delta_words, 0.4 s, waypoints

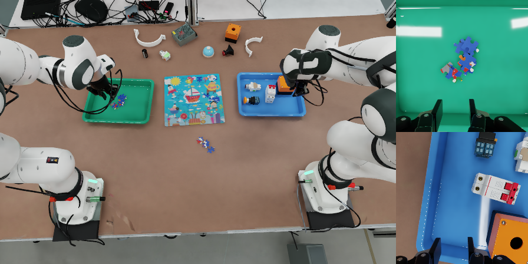R 431 940 627, 1 100 -1, -18 1 98, 36. L -432 956 612, 0 100 0, 100 0 -4, 36. Camera 1076, -1 91 41, 100 1 0

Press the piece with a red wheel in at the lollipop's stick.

R right 2 up 15 near 5 tipaway 1 tipleft 1 open 1 L right 5 down 31 ccw 1 close 1
